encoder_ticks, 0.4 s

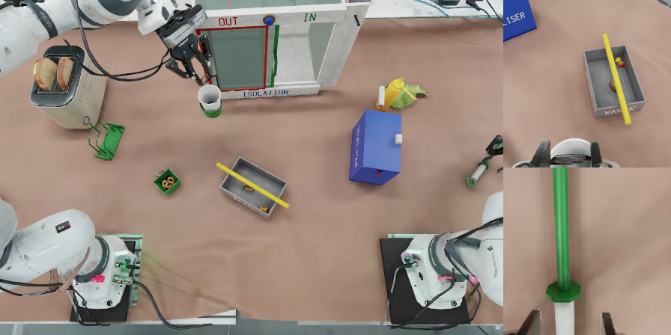R joints -107 23 62 -141 -29 131 27, 295 -784 55, -22 20 -95, -72 -69 2, 49. L joints 30 17 -59 -102 -20 103 107, 459 173 342, -37 -43 -82, -76 65 1, 32. Camera -50 34 1037, 33 1 -94, -1 -100 -1
832,2310,2756,445,1719,3538,2351,49,2386,2238,1376,892,1820,3222,3268,32

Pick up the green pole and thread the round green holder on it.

898,2363,2675,435,1656,3593,2391,49,2386,2238,1376,892,1820,3223,3268,0
